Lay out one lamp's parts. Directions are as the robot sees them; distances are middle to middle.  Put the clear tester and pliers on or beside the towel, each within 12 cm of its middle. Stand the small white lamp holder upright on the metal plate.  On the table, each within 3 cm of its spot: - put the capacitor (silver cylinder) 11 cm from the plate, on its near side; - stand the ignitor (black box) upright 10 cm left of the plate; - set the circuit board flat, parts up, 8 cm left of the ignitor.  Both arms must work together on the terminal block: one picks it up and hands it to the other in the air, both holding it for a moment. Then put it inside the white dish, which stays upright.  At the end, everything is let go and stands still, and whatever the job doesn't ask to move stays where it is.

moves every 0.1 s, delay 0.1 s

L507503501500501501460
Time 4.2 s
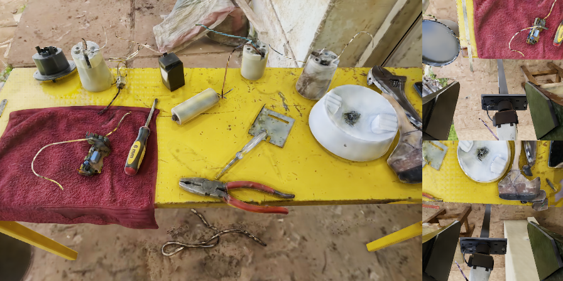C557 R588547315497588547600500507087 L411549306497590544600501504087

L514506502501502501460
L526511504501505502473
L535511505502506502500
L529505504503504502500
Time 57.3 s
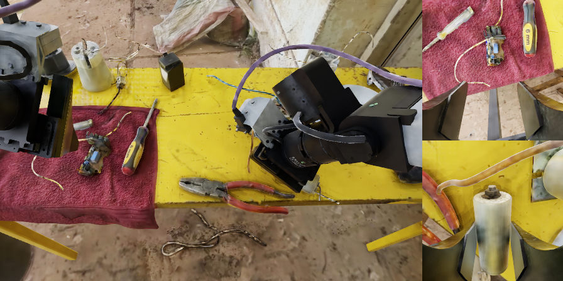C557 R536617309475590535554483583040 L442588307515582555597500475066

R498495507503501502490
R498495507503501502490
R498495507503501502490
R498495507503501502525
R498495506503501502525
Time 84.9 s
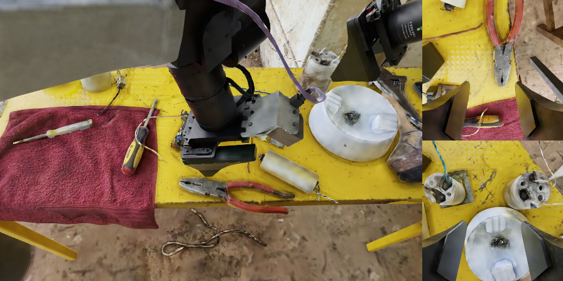C557 R561585347445571544563500578071 L504600305535593487481494402060

L500509484493502500500
L502505485494502499500
L501504485494501499500
L501504485493501499500
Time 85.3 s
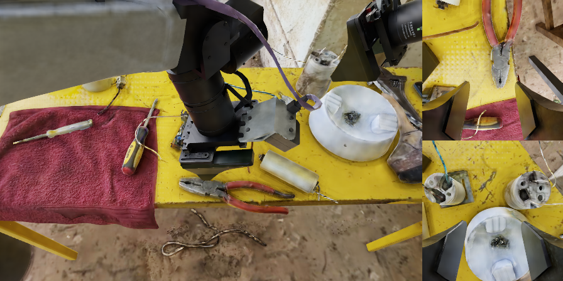C557 R561585347445571544563500578071 L503602304534593486481493402060

L501502484493501500500
L501501485493501499500
L501501485493501499500
L501501485493501499500
L501501485493501499500
L501501485493501499500
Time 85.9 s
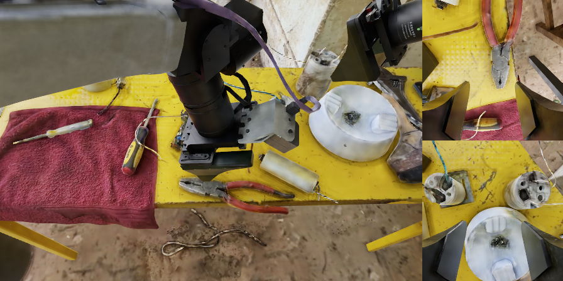C557 R561585347445571544563500578071 L503603304534593486481493402060

L501501486494501500500
L500501488495501500500
L499501491496501501500
L497501492497500501500
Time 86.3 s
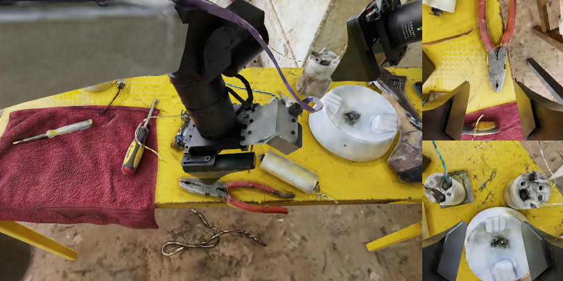C557 R561585347445571544563500578071 L504603302536592484479491403060

L497501493497500502500
L496501494497500502500
L497500494
L497500494497500501500
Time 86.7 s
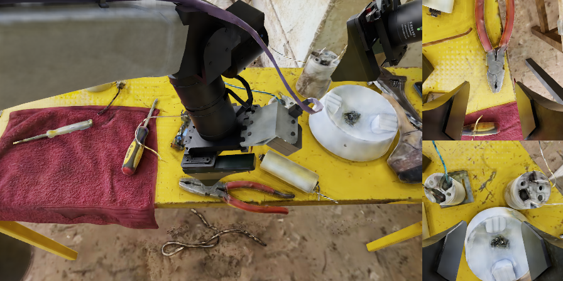C557 R561585347445571544563500578071 L504603302536592483479490403060

L497500494497500501500
L497500495
L497500495
L497501495
L497500495
L496501495
L496501495
L496501495
L499509493
L502518491
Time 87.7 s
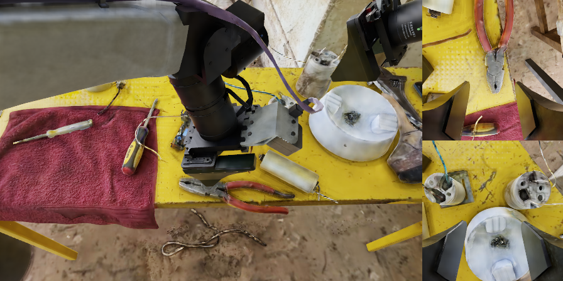C557 R561585347445571544563500578071 L504603302536592482479490403060

L505524491499500500500
L509525493
L509518498502499498500
L509514502503498497500
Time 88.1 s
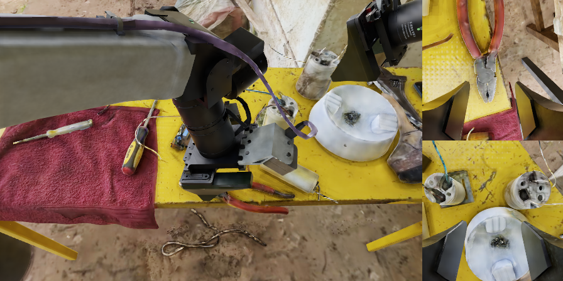C557 R561585347445571544563500578071 L504610297533592479477486404060

L508512504503498496500
L507512503503497497500
L507507503502498497500
L507505503502498497500
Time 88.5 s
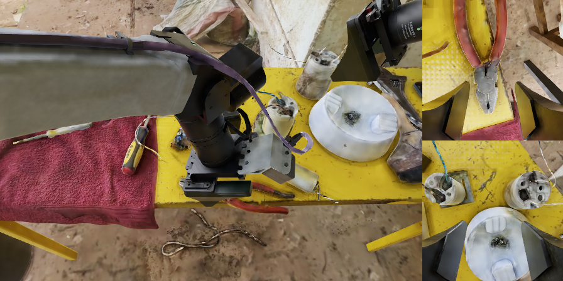C557 R561585347445571544563500578071 L505615297535592481478488403060

L506505504503498497500
L504508502502498497500
L503506502502498498500
L505503504502498497500
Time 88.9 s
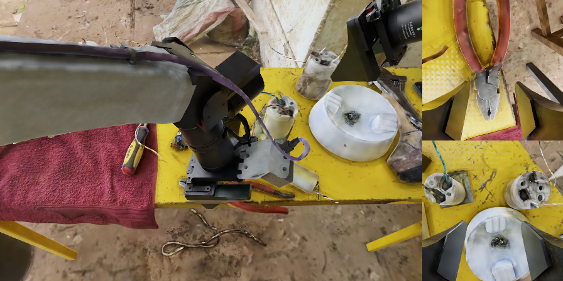C557 R561585347445571544563500578071 L505617297536591482478490403060

L505501505503498497500
L505501505503499497500
L503501503502499498500
L502501503
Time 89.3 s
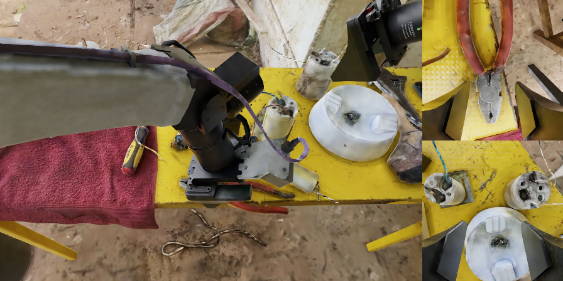C557 R561585347445571544563500578071 L506618298538591483478491403060

L502500502
L501501502
L501501502
L501501502
hold
L501500502501499499460
L501500501501499499460
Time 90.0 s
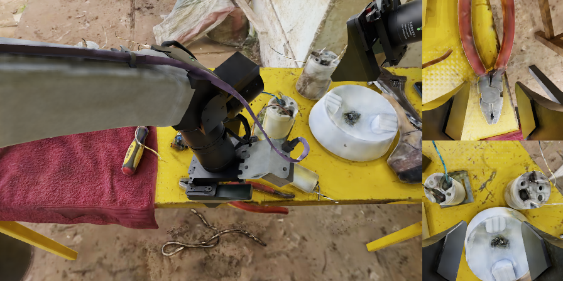C557 R561585347445571544563500578071 L506618298539591484478492403054

L499499500500499500460
L498498499499499501470
L498488498499499501470
L499477498499499501470
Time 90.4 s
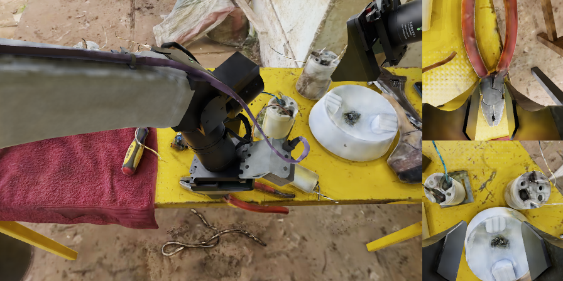C557 R561585347445571544563500578071 L507618299540591485477494403032

L495461501
L491444503501499500490
L480442505501497499490
L469443504502496498490
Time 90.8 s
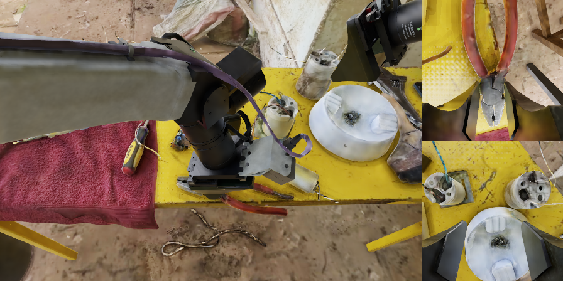C557 R561585347445571544563500578071 L505615298537591482478490403032

L461448504502494498490
L455458508503492497490
L453470508503491497490
L454477508503491497490
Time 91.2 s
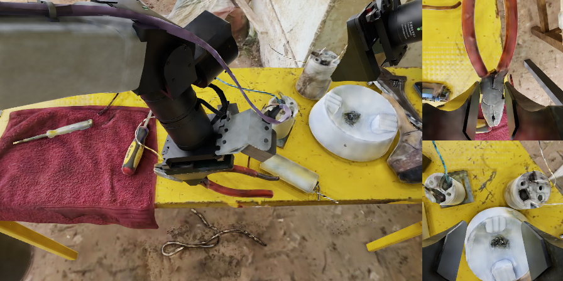C557 R561585347445571544563500578071 L495605300539591486485491401032

L455479507502491498490
L457478504502492498490
L456478502502493498490
L464479499501495498490
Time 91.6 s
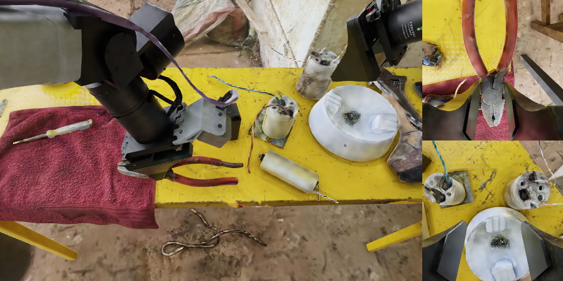C557 R561585347445571544563500578071 L480605302539592490497490401032

L464480500502495498490
L462481502502495497490
L456481502502493497490
L468480501502495497490
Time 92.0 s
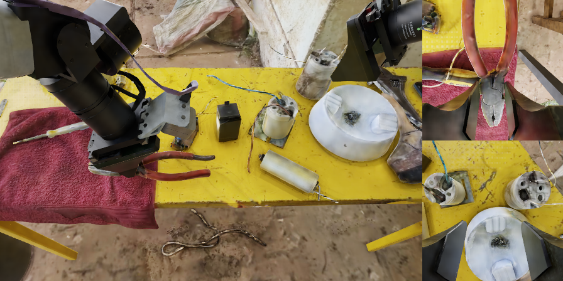C557 R561585347445571544563500578071 L468605304539592493505490401032

L470480500502496497490
L468481499502496497490
L460483499502494497490
L468483499502495497490
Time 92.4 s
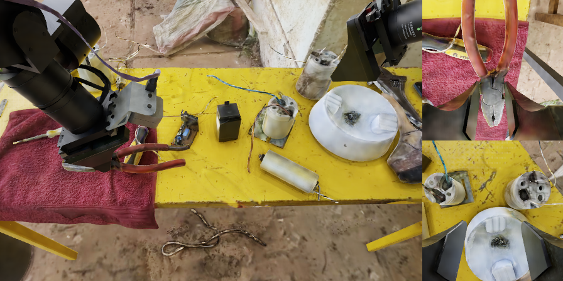C557 R561585347445571544563500578071 L457604306540592496512490401032

L469482499502496497490
L468482499502496497490
L461482499501495497490
L455482502502493497490
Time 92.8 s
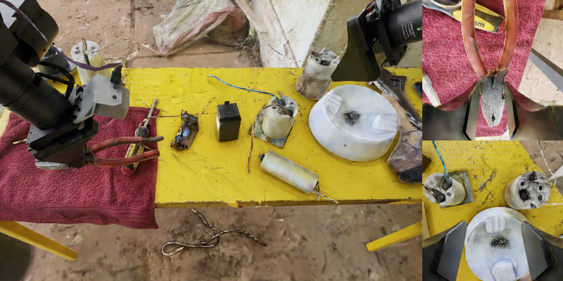C557 R561585347445571544563500578071 L447604307540592499519491402032

L457483504502493497490
L460483507502494497490
L473483507501497497490
L481495506501498497490
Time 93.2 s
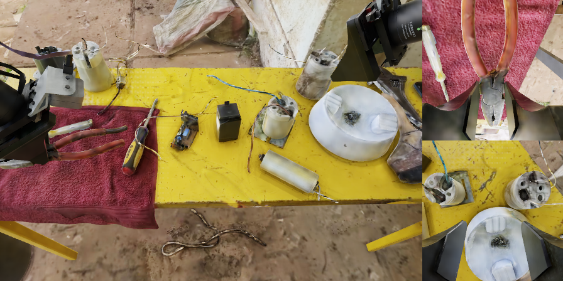C557 R561585347445571544563500578071 L432604309540592504530491405032

L487506503501500497490
L488512500501499497490
L489512501501499497490
L494511503502499497490
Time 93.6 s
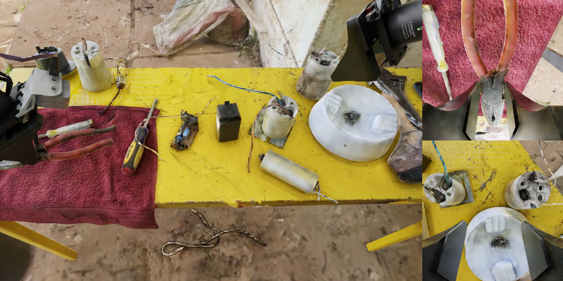C557 R561585347445571544563500578071 L425607310540591504532490406032

L497507506503500498490
L499506505504500498490
L500504505503500498490
L500503504503500498490
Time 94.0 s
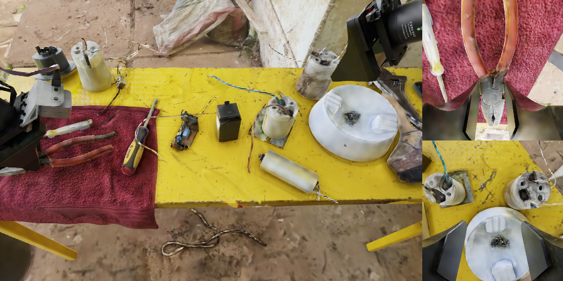C557 R561585347445571544563500578071 L424612310540591505533490406032

L500502505503499498490
L500502504503499498490
L501502504503499498490
L501499504503499497490
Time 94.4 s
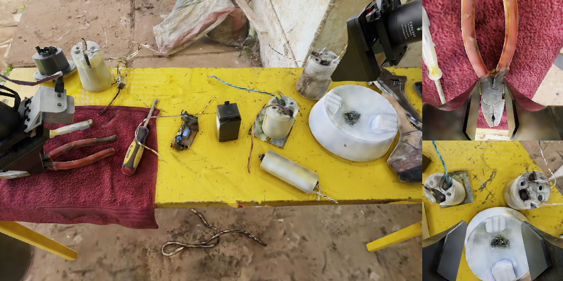C557 R561585347445571544563500578071 L424615310540591506533492406032

L501497504503499497490
L501495504502499497490
L501494504502499497490
L501494503502499497490
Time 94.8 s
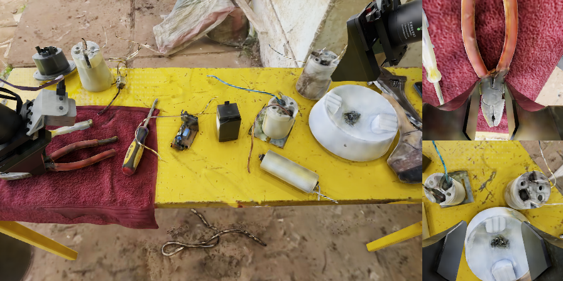C557 R561585347445571544563500578071 L424616310540591507533493406032

L501494503501499497490
L501494503
L501493503
L501493503
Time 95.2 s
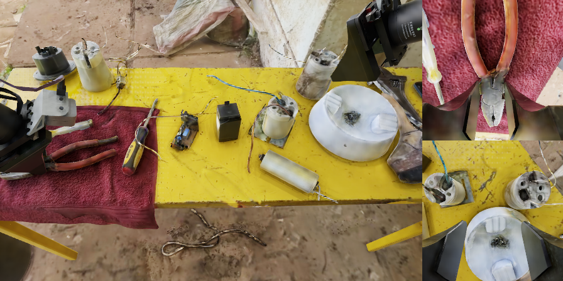C557 R561585347445571544563500578071 L424616310540591507533493406032

L501492503502499498490
L501492503502499498490
L501492503501499498490
L501492503
L501492502501499497490
L501492502501499497490
L501492502
L501492502
L501492502
L501492502
L500493502
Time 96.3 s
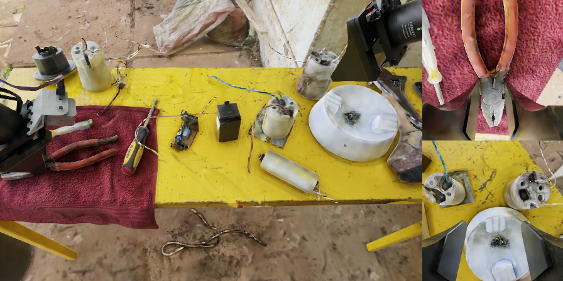C557 R561585347445571544563500578071 L424617310541591508533493406032

L500493502
L500494502
L500494501
L500495501
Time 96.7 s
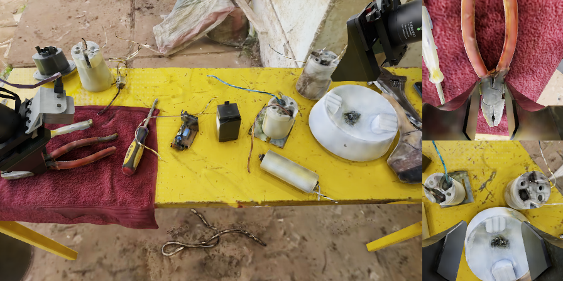C557 R561585347445571544563500578071 L424616311542590508533493406032

L500495501
L499495501
L499495501
L499495501500500501524
L500495501501500501524
L499495501500500501521
L498497499
L498497498
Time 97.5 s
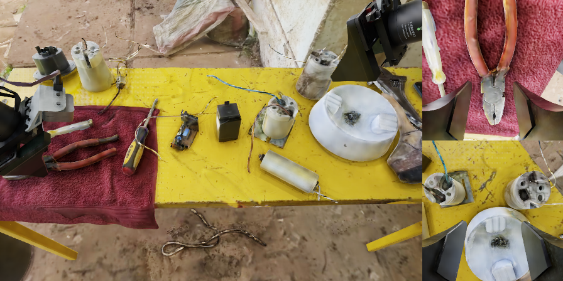C557 R561585347445571544563500578071 L425616311543590509533493406055

L498497497
L498498497
L498486498500500502500
L498473499502500503500
L499457500502500503500
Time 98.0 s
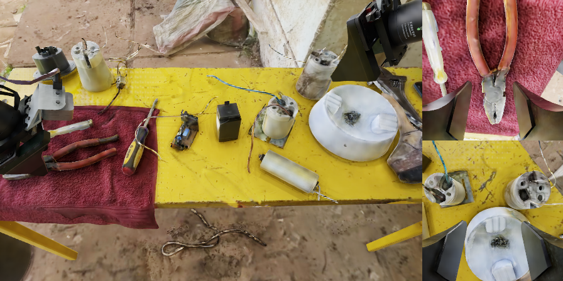C557 R561585347445571544563500578071 L425614312543590509533494406055

L501446499501500503500
L507450504499498501492
L514460507495495500492
L516475505497487498495
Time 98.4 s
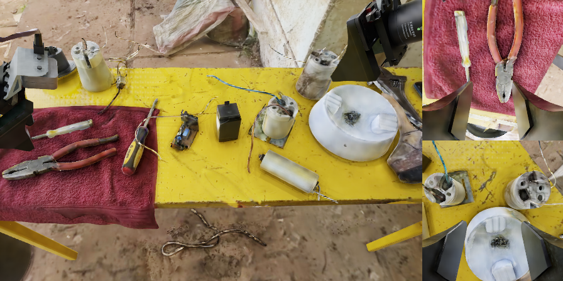C557 R561585347445571544563500578071 L424601316543589515534500406052

L516487504500482497500
L511497504502476497500
L508495512508473499500
L509492522512472499500
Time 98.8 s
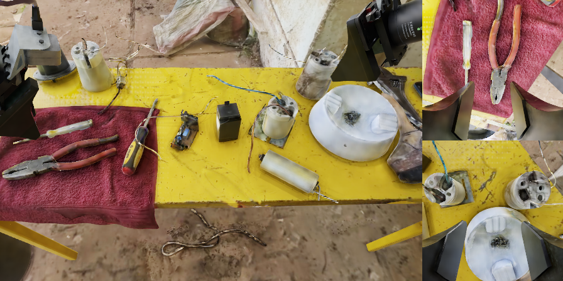C557 R561585347445571544563500578071 L428595318544588519546497411048

L509493530514472499500
L509494536514471499500
L508496538514470500500
L508494540515469500500
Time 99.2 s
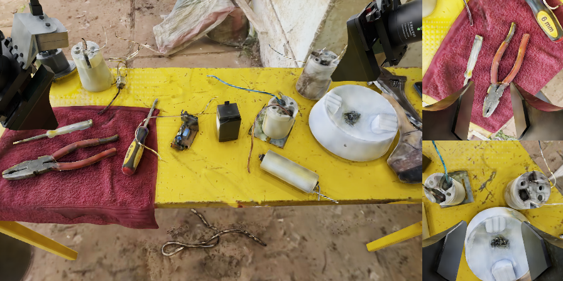C557 R561585347445571544563500578071 L434594323541583537568500426048

L507492541516468500500
L506495542515467500500
L505499543514466500500
L505498543515466499500
